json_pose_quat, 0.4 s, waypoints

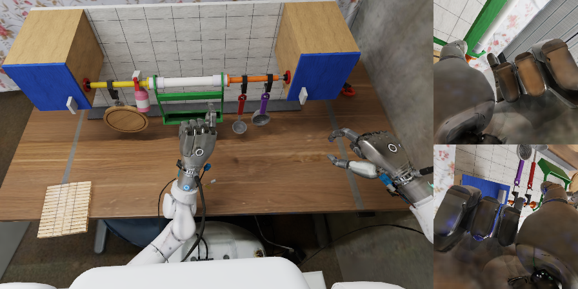R 372 -336 288, 51 55 -66, -81 6 -58, 34, tips -47 -143 241, -43 -185 240, -19 -147 138, 2 -149 134, 22 -156 126. L 509 -13 291, 100 5 3, -3 0 100, 35, tips -74 145 226, -73 190 227, -35 155 128, -17 158 123, 1 165 116. Camera 19 -17 903, 52 -2 -85, -5 -100 0
{"right": {"position": [0.372, -0.336, 0.288], "rotation": [0.413, -0.685, 0.600, -0.014], "gripper": 0.034, "thumb": [-0.047, -0.143, 0.241], "index": [-0.043, -0.185, 0.240], "middle": [-0.019, -0.147, 0.138], "ring": [0.002, -0.149, 0.134], "little": [0.022, -0.156, 0.126]}, "left": {"position": [0.509, -0.013, 0.291], "rotation": [0.493, 0.482, 0.505, 0.519], "gripper": 0.035, "thumb": [-0.074, 0.145, 0.226], "index": [-0.073, 0.190, 0.227], "middle": [-0.035, 0.155, 0.128], "ring": [-0.017, 0.158, 0.123], "little": [0.001, 0.165, 0.116]}}

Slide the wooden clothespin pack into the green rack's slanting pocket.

{"right": {"rotation": [0.413, -0.684, 0.601, -0.014], "gripper": 0.037, "ring": [0.002, -0.150, 0.134]}, "left": {"position": [0.415, 0.035, 0.255], "rotation": [0.502, 0.470, 0.638, 0.347], "gripper": 0.043, "thumb": [-0.075, 0.143, 0.226], "index": [-0.074, 0.193, 0.227]}}
